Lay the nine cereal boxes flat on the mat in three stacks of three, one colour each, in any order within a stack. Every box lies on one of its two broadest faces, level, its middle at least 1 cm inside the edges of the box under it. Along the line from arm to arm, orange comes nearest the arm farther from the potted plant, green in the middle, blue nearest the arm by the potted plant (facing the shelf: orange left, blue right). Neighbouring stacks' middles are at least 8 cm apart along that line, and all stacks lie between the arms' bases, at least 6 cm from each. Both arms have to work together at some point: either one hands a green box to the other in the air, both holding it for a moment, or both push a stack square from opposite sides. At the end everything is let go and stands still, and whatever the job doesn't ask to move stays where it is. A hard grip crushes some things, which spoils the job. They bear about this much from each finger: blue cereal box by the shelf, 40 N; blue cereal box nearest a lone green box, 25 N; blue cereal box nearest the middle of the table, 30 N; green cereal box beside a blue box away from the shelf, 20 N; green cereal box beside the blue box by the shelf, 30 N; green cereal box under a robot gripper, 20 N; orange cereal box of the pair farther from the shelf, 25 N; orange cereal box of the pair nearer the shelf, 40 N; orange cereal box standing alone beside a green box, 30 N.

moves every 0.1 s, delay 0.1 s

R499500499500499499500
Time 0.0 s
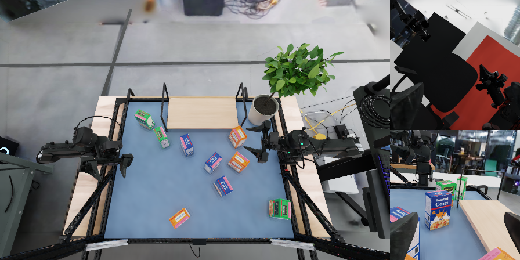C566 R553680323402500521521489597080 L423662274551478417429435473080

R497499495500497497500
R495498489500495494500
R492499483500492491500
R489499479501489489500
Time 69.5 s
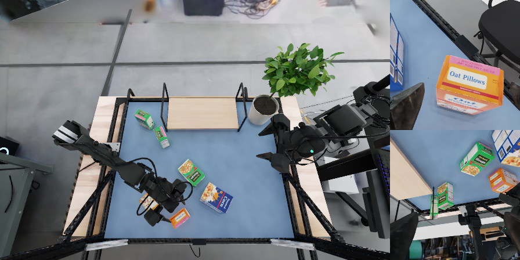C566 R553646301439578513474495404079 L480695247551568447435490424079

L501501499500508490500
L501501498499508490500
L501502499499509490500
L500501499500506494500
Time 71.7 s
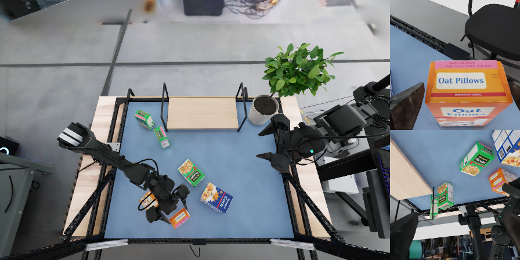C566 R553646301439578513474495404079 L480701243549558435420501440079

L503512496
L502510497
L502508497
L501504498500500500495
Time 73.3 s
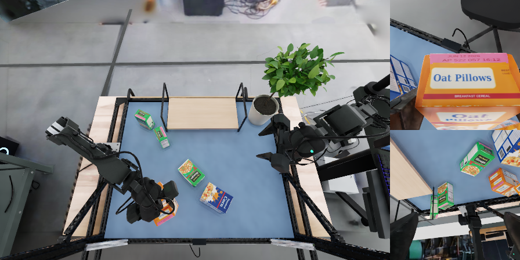C566 R553646301439578513474495404079 L468675247543577453414520453068

L471452513518508500500
L483472508511505500500
L494491503504502500500
hold
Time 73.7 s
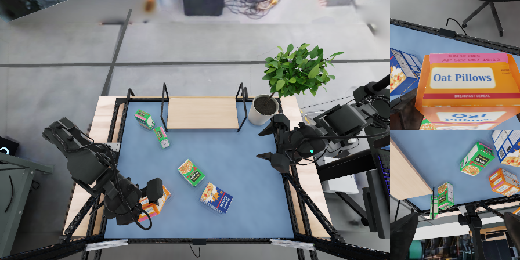C566 R553646301439578513474495404079 L459660251540585465410528467068

hold
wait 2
L499505499503501500500
L496520499512506499500
L492541500524514500500
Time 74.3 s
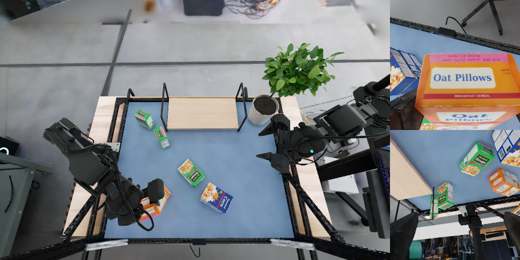C566 R553646301439578513474495404079 L459662250539586467410529469068

L488556503535521500500
L484560507542527500500
L481557510545531500500
L480549513545532501500
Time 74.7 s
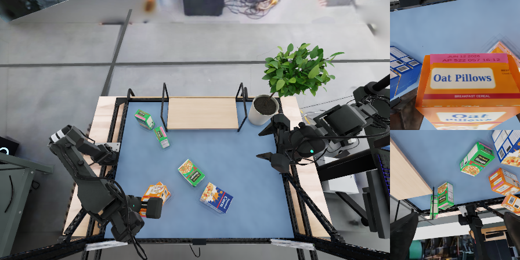C566 R553646301439578513474495404079 L453683252534594500407533515068

L484537513541531501500
L488525511532525501500
L493515507520516501500
L497506503508507501500
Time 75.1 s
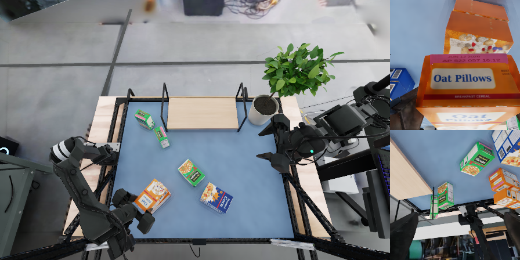C566 R553646301439578513474495404079 L447696257538587532422512562068

hold
hold
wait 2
L500506500507505500500
L500511500513510501500
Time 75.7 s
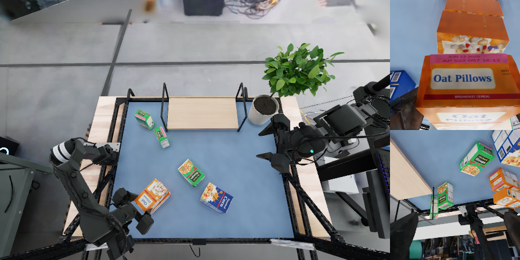C566 R553646301439578513474495404079 L447697258540585535425508566068

L500513500510508501500
L500513500503502500500
L501510500
L500506500
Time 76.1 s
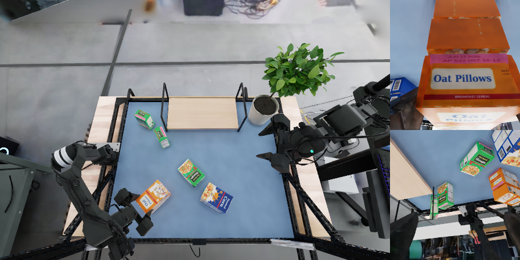C566 R553646301439578513474495404079 L447702257542582540430501572068

L500503501501501500514
L500502501501500500511
L500479501500500500508
L499455501
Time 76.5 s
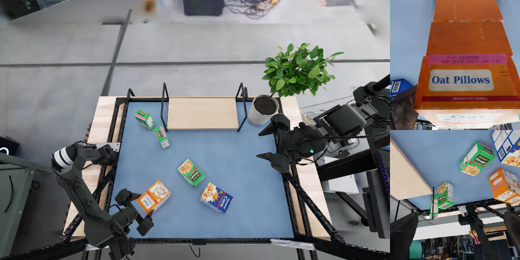C566 R553646301439578513474495404079 L447702257542581540430501572078

L499466501
L500489501
hold
hold
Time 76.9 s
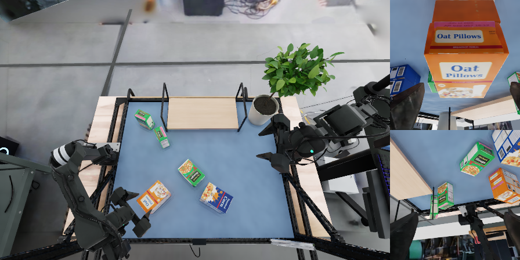C566 R553646301439578513474495404079 L447691258542581540430501572079

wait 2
L501500502
L505499509500499501500
L511498519499498501500
L516497529498497501500
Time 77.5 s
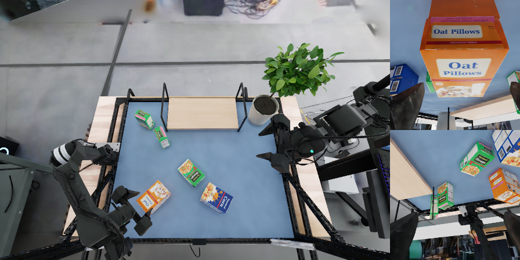C566 R553646301439578513474495404079 L448691260541582540430500571079

L518497538497496501500
L518496546497496502500
L517496555498496501500
L514497561498495500500
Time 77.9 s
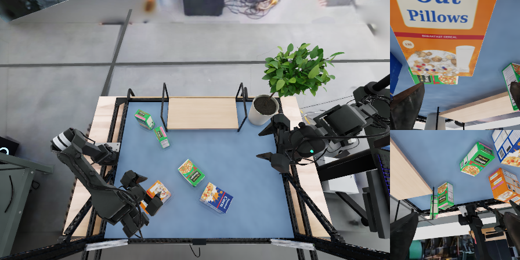C566 R553646301439578513474495404079 L455690277537584539426501567079

L510498566498495499500
L504498569498495498500
L497500570499495497500
L490501570500494497500
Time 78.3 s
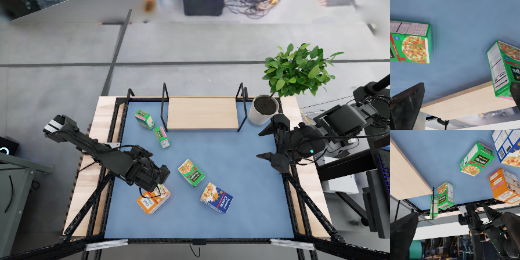C566 R553646301439578513474495404079 L458689304535585539421504561079

L483504569502494497500
L477504565504495496500
L473506560505494496500
L470507554506494497500
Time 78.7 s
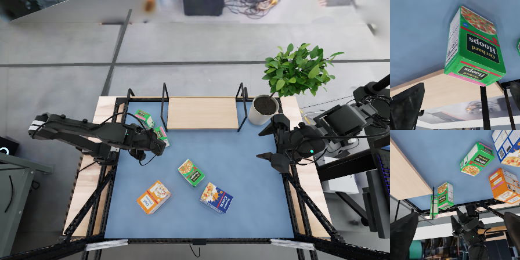C566 R553646301439578513474495404079 L451690331535582544416506554079

L467507549507494497500
L467507542508494498500
L468507535508495499500
L470507529508495499500
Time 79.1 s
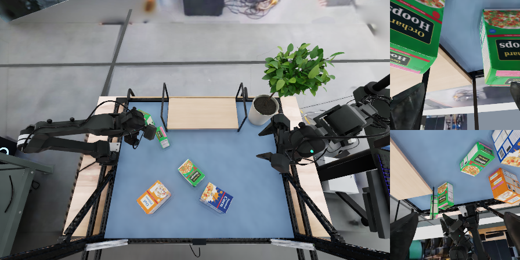C566 R553646301439578513474495404079 L438693349534577554412505548079

L474506523507496500500
L479505517506496501500
L484503512504497500500
L491502507503498500500
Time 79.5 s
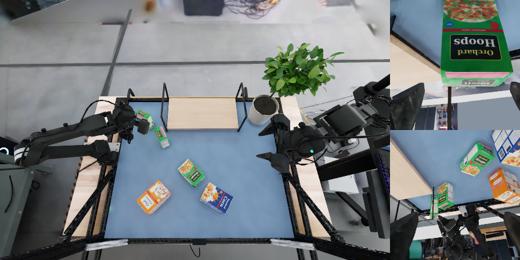C566 R553646301439578513474495404079 L428696358530572563410500543079

L497501503
hold
hold
hold
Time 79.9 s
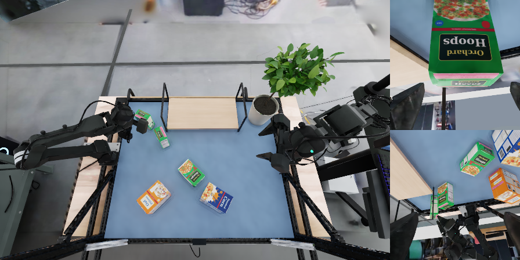C566 R553646301439578513474495404079 L426696359529571564409499542079

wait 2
L500500500500502499500
L501502501501504498500
L502506503501503498500
L503509504
L503510505
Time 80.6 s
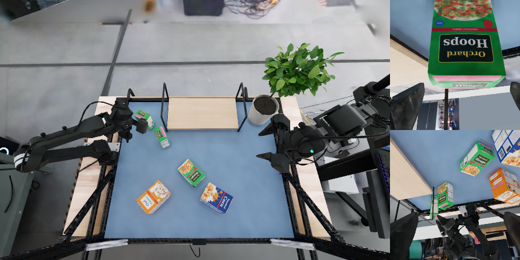C566 R553646301439578513474495404079 L427697360533570564411501545079

L502511505
L503510505
L503510505
L503510505
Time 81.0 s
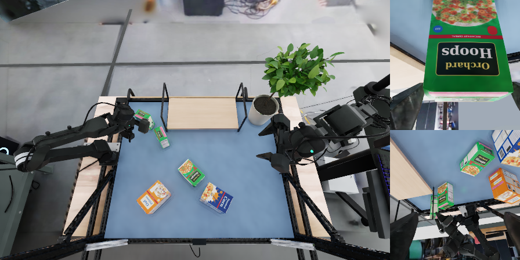C566 R553646301439578513474495404079 L428702362533569564410502545079

L503510505
L503508504
L502507504
L501505502500501500495
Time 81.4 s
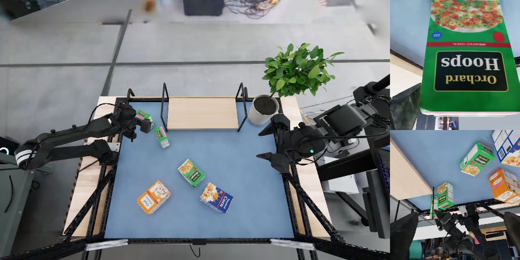C566 R553646301439578513474495404079 L429705363533570564411502545079

L501502501500501500495
L501499500500501500491
L500498500500500500491
L500484500500500500492
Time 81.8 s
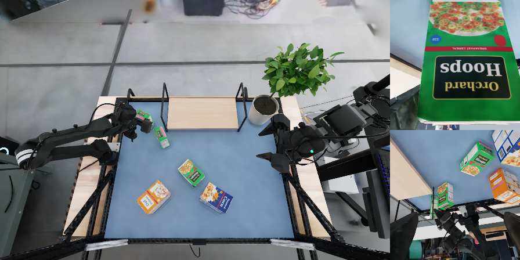C566 R553646301439578513474495404079 L429706364533570563411501545072

L499471500500500500494
L494458489500500500495
L489453478500500500495
L486451473500500499506
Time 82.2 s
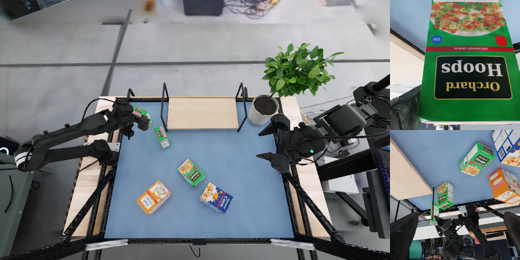C566 R553646301439578513474495404079 L428694361533570563411501545071

L486451473
L485452473494499494500
L485452473489498488500
L486452472486497486500
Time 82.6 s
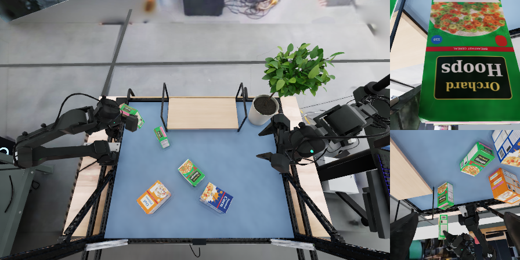C566 R553646301439578513474495404079 L423677352534570563410504544071

L487451472485498486500
L486452473484497487500
L486452472484497488500
L492472483490498493500
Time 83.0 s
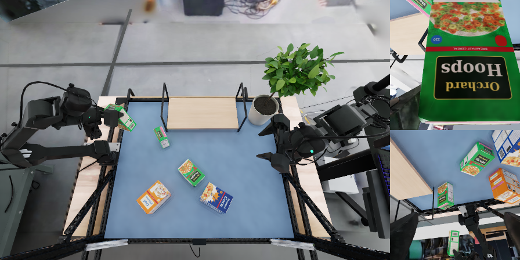C566 R553646301439578513474495404079 L417654340548573548413534536071

L498490495497499497500
hold
hold
hold
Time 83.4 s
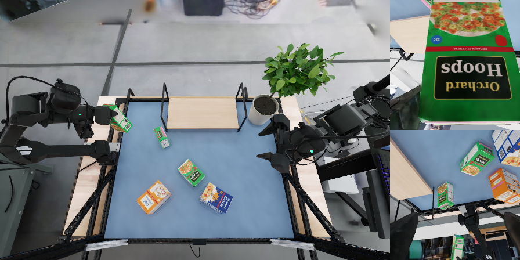C566 R553646301439578513474495404079 L415650337550574545414539532071

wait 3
L502500499
L509501499497500498500
L520505500493498497500
L531507499489498495500
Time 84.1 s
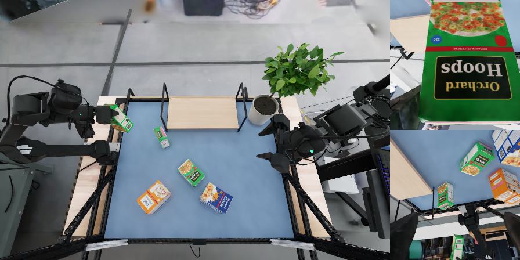C566 R553646301439578513474495404079 L418650337551574543414542531071

L539510497486497494500
L546513495483496493500
L552518492481495493500
L555521490478494493500
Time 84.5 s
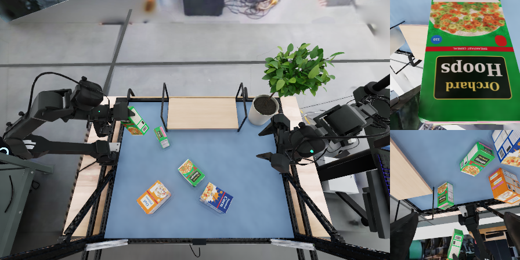C566 R553646301439578513474495404079 L434654336556577531417554517071

L558525487476494493500
L558530483474493495500
L556534479473493496500
L553538476472493498500
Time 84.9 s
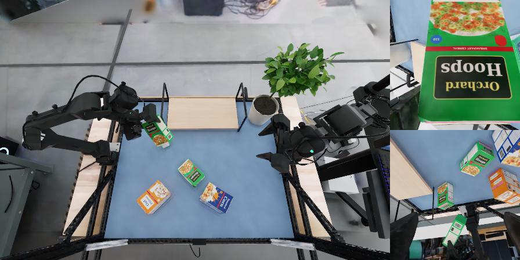C566 R553646301439578513474495404079 L458666330560580510421560489071

L549541473471493500500
L543542471471492502500
L538542470472492503500
L531543468473493505500
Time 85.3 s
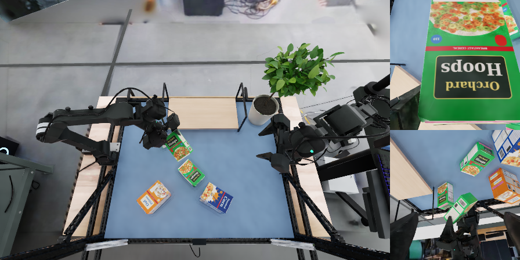C566 R553646301439578513474495404079 L476682319560579486424550458071

L525543468474494507500
L519540470476494508500
L514536472478494508500
L509532474481495508500
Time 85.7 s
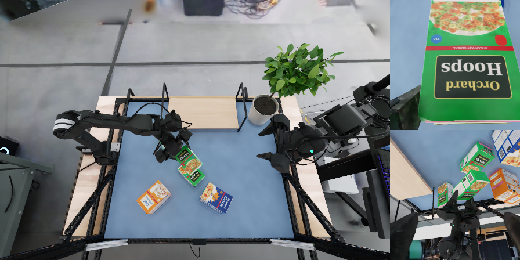C566 R553646301439578513474495404079 L486699307555576465427525437071

L506527478484497507500
L503521482487498506500
L501516487491498505500
L500510492495498503500
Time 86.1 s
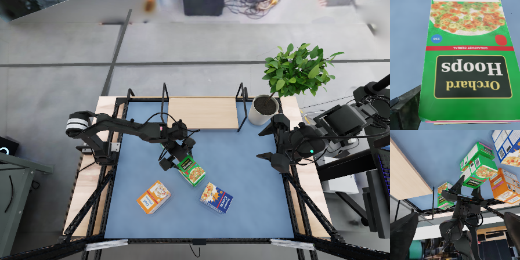C566 R553646301439578513474495404079 L488709298551572453429505430071

L500504497
hold
hold
hold
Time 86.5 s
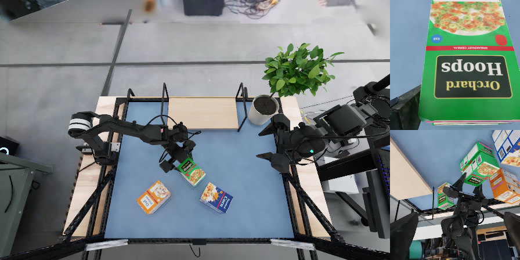C566 R553646301439578513474495404079 L488710297550571451430501429071

hold
L500505500
L500511500
L500510500
L500506500
L500503500500500500514
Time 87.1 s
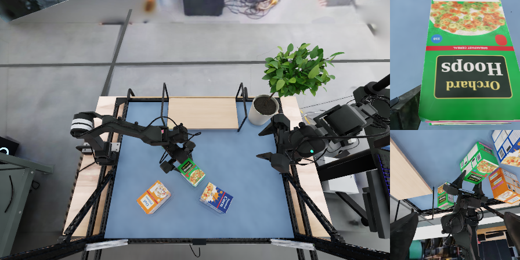C566 R553646301439578513474495404079 L488713297550571451430501429071

L499502500500500500509
L499479501500500500507
L498456501
L492445510501492502500
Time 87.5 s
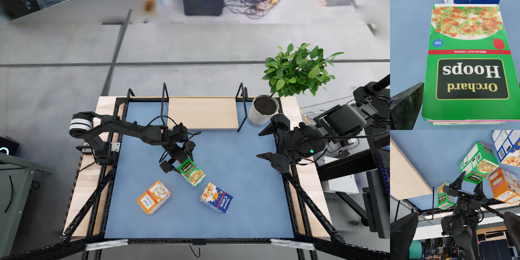C566 R553646301439578513474495404079 L488709297550571451430501429078

L483450518502484505500
L478452522501480506500
L478452523501480505500
L487470514501488503500
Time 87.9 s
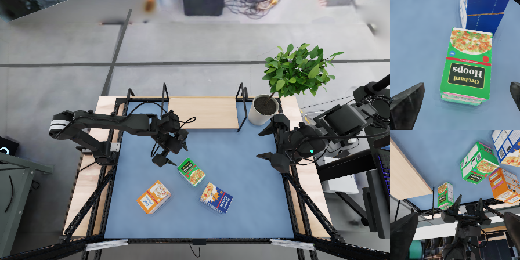C566 R553646301439578513474495404079 L482688303554575463445499416079

L496490505501496501500
hold
hold
hold
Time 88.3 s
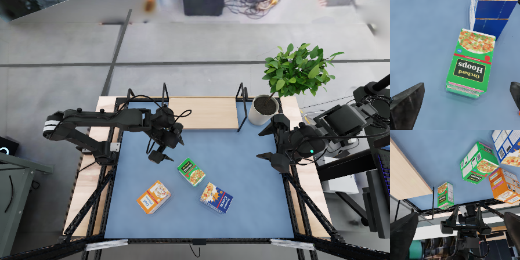C566 R553646301439578513474495404079 L480683306556577468451499413079

hold
L496503508500495501500
L484510528501481504500
L468519551501464506500
L454525563501453507500
L447528563501451505500
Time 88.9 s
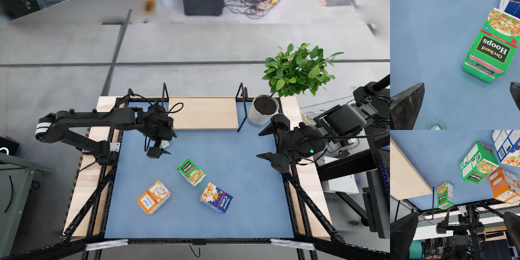C566 R553646301439578513474495404079 L471688319558580488482498402079

L450525551502457503500
L465516533501471501500
L485506513501488500500
L497500503
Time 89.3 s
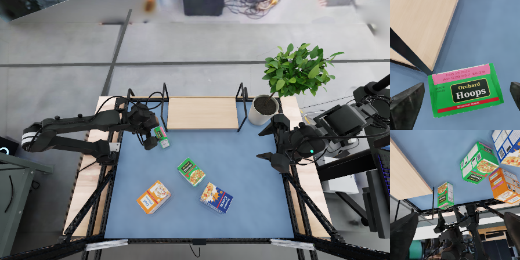C566 R553646301439578513474495404079 L454696336553583519532501405079

hold
hold
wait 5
L501501500500495500500
L501501500500490499500
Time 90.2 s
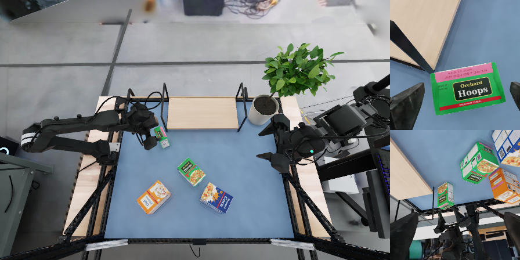C566 R553646301439578513474495404079 L454696336553582520533502406079

L500502499499487499500
L500502500500488500500
L500507500500493500500
L501512501
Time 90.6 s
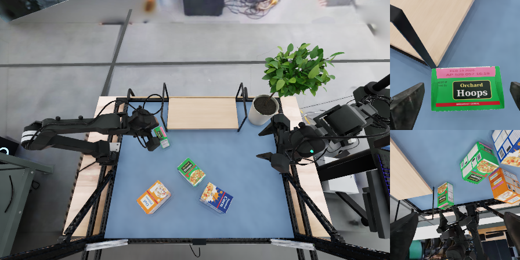C566 R553646301439578513474495404079 L454697336550582528546502411079

L501515501
L501514501
L501514501
L501515501
